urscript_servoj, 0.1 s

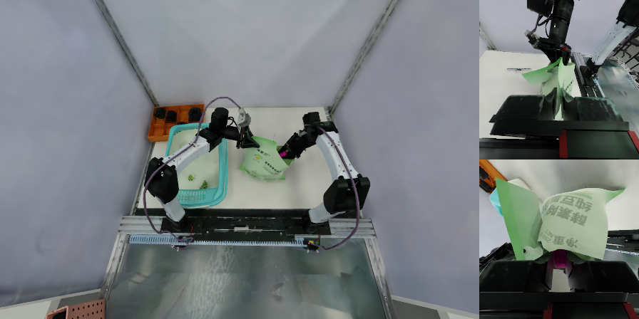R joints 6 89 83 -70 -32 50, 278 -164 223, 15 55 -82, -60 -61 -52, 21. L joints -32 100 81 0 65 8, 302 -58 279, -14 -98 -14, -98 11 16, 10. Camera -162 -7 970, 49 3 -87, 2 -100 -3
servoj([0.1108, 1.5510, 1.4500, -1.2274, -0.5546, 0.8711]) # right
rq_move(195) # right
servoj([-0.5541, 1.7436, 1.4055, 0.0021, 1.1386, 0.1468]) # left
rq_move(226) # left

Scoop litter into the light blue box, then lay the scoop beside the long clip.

servoj([0.1277, 1.5201, 1.4155, -1.1672, -0.6237, 0.2523]) # right
rq_move(255) # right
servoj([-0.5684, 1.7558, 1.4119, 0.0225, 1.1025, 0.1634]) # left
rq_move(254) # left
